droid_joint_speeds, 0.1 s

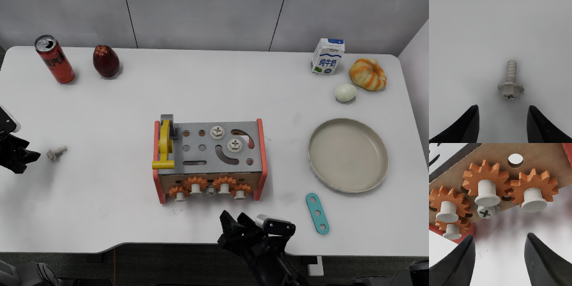R joints 95 92 -18 78 -53 17, 159 -62 116, 77 42 -48, 6 -80 -60, 39. L joints 39 102 -54 -42 49 108, 311 426 77, 34 -33 -88, -65 -76 3, 37. Camera -2 -5 851, 41 -1 -91, 3 -100 3

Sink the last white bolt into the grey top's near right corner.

[0.00, 0.00, 0.00, 0.00, 0.00, 0.00, 0.62, 0.01, 0.01, -0.01, 0.00, 0.01, 0.01, 0.62]
